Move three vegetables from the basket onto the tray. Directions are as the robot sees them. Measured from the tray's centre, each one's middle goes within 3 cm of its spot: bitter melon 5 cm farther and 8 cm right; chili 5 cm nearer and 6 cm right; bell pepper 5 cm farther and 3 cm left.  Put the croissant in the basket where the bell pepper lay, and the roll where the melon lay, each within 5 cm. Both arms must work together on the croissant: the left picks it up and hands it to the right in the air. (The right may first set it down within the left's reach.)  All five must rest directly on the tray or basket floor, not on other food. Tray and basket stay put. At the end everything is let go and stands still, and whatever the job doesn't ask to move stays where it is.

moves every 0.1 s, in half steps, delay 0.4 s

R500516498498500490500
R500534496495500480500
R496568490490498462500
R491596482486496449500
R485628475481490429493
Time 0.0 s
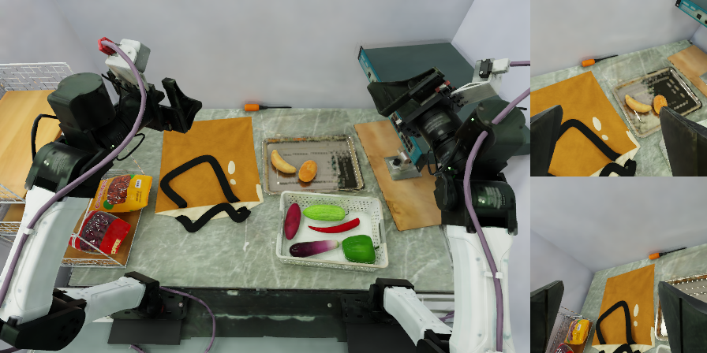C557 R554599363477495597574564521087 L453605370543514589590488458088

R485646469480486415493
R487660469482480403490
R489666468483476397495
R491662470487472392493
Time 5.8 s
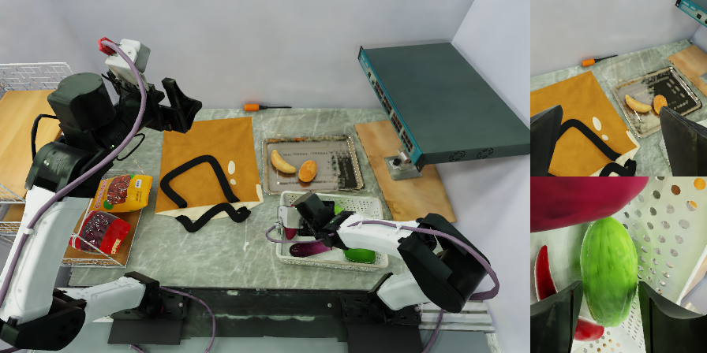C557 R541716356496577563504437577046 L453605370543514589590488458088

R506496496498502496490
R510494492496502494490
R513482485494502494490
R517470479494502492490
R515452479496502494490
R507434488
R494430500506502504490
R488436507508502508490
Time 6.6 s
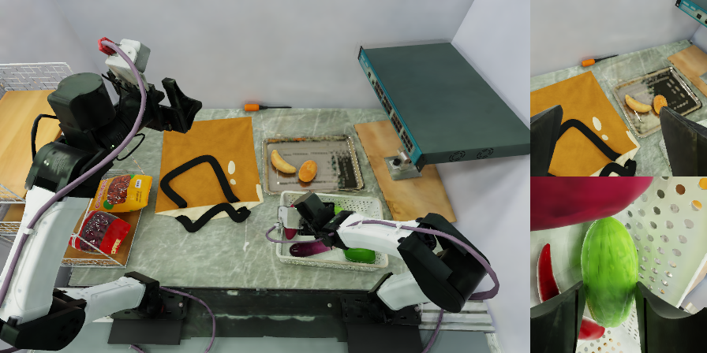C557 R541716355497578562503438579042 L453605370543514589590488458088

R492458504506502506490
R494472502506502504490
R494478502504502504490
R494478502506502504490
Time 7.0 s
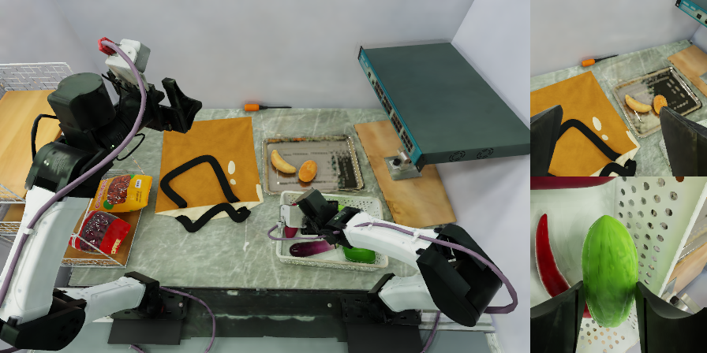C557 R543709353497579561502439579042 L453605370543514589590488458088

R494476502506502504490
R492476504506502504490
R494478504506502504490
R496484506504502504490
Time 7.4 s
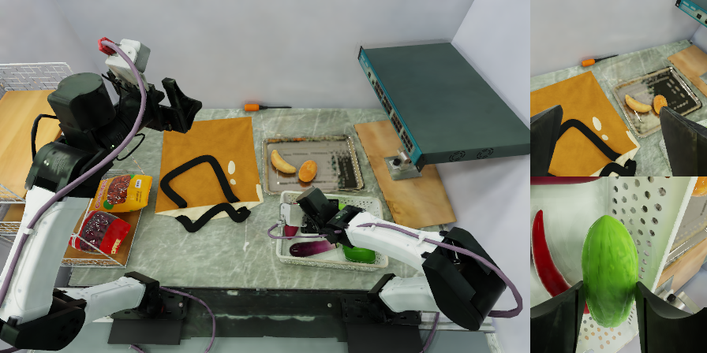C557 R543708353497579561502439579042 L453605370543514589590488458088

R500492504
hold
hold
hold
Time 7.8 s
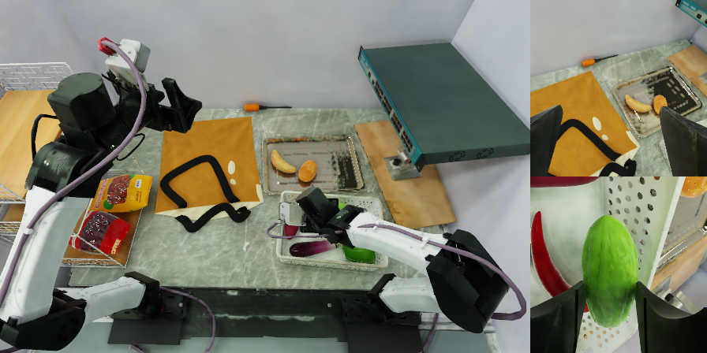C557 R542706353496578562503438578042 L453605370543514589590488458088

R508494494498500496490
R515488485494500492490
R515462483492500492490
R513440485494500492490
R508424510498504498490
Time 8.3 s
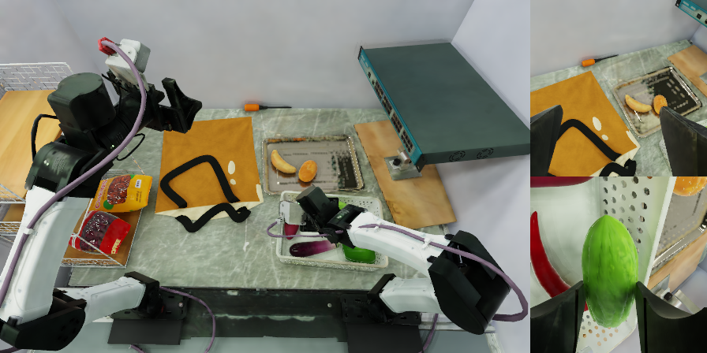C557 R542705353496578563504437578042 L453605370543514589590488458088

R505420532500508502490
R511450570500516502490
R517478601500524502490
R524528627494530498490
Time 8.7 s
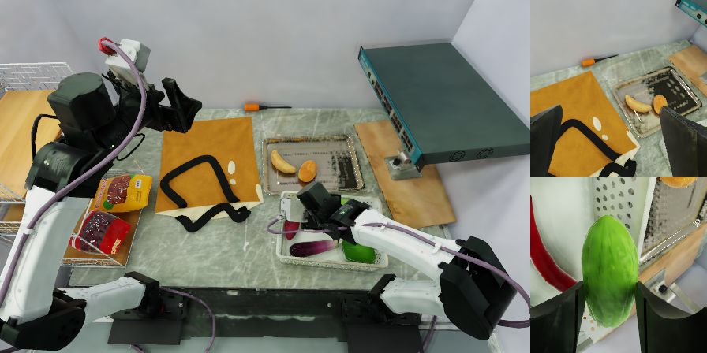C557 R542697353497578562503438578042 L453605370543514589590488458088

R525556643492534498490
R523562653494536502490
R523560657496538504490
R523556655498540504490
